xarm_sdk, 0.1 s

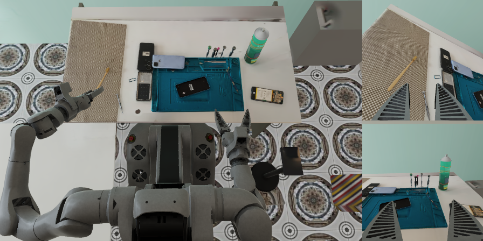R 366 -266 201, 93 -2 -36, -2 -100 0, 119. L 502 325 131, 67 -30 -67, 5 -89 45, 57. Camera -6 -43 1244, 31 -1 -95, -2 -100 1
right.set_servo_cartesian([365.9, -266.5, 201.2, 179.6, -68.7, -1.0])
right.set_gripper_position(845)
left.set_servo_cartesian([502.0, 324.6, 130.9, 146.4, -35.9, 24.4])
left.set_gripper_position(401)

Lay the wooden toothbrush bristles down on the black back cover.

right.set_gripper_position(844)
left.set_servo_cartesian([518.1, 343.3, 108.9, 159.6, -36.6, 6.0])
left.set_gripper_position(313)
